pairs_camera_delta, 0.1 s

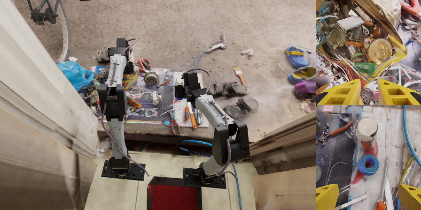R 147 -80 940, -5 -19 98, 100 -4 4, 63. L -187 -192 1004, -8 14 99, 100 -1 8, 18. Camera 924, 2 -50 -87

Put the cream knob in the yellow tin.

R: position x=+0 y=+0 z=+0 grip=+1 | L: position x=-5 y=+1 z=-19 rotation rx=+2.0 ry=-0.6 rz=-3.5 grip=-1
